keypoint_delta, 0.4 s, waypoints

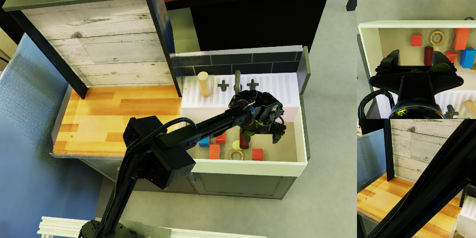R 81 639 275, 0 100 0, -99 0 10, 55. Camera 700, -17 87 47, 98 19 0

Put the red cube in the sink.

done
